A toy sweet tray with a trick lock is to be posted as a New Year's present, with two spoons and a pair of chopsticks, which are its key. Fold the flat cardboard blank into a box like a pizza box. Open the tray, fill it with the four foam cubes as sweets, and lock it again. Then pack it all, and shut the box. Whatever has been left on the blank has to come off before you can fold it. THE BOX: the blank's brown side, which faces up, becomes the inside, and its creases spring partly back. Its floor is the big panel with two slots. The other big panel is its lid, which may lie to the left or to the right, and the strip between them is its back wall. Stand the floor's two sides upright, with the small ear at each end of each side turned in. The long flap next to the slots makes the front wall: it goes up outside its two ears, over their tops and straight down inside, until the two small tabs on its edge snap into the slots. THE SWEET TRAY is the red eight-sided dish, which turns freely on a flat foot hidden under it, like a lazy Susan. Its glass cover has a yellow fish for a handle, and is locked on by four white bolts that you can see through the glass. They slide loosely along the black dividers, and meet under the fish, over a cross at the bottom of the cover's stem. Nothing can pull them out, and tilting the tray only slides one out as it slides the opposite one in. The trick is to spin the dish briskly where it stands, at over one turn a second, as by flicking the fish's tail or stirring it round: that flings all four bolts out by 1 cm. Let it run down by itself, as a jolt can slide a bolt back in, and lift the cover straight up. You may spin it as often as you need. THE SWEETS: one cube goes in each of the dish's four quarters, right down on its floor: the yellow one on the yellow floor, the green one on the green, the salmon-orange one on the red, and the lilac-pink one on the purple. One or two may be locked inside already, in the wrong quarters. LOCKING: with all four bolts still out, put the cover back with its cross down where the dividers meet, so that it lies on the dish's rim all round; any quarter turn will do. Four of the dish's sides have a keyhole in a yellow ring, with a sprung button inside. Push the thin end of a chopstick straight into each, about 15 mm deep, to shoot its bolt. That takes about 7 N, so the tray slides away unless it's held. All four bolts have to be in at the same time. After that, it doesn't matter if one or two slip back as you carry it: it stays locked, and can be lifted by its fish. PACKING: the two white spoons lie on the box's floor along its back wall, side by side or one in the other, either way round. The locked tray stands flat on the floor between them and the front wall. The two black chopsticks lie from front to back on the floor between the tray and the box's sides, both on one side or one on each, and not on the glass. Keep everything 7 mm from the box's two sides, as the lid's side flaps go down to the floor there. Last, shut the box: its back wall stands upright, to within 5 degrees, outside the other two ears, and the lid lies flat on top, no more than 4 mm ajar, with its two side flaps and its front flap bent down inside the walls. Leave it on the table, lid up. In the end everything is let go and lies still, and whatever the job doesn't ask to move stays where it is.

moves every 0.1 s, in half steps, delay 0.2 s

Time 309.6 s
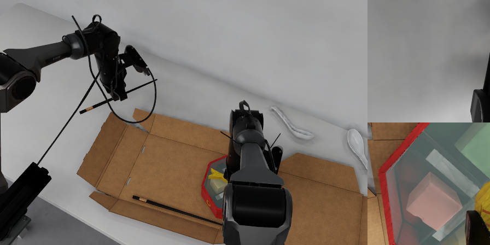C553 R531729381501600498467498406024 L454724445503600505547503412005

L571514462504532504496
L572512460504532504496
L572512460504532502496
L568514459504532502496
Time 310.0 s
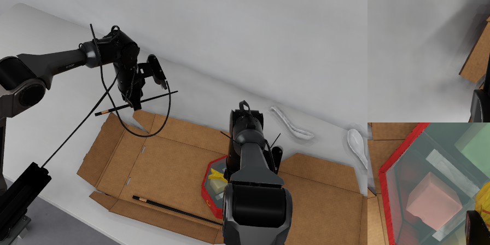C553 R531729381501600498467498406024 L468724438504600508528507404005

L568514457504532502496
L570514456504532502496
L568514455504532502496
L568514455506532502496
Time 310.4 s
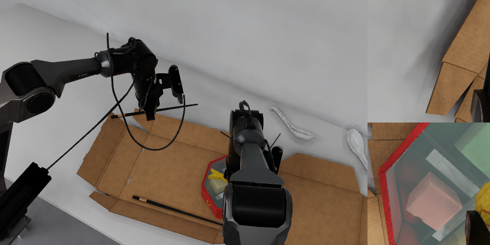C553 R531729381501600498467498406024 L480724431507599510510510401005

L568514453506532502496
L568512455506532502496
L568516453506532504496
L568520453506532504496
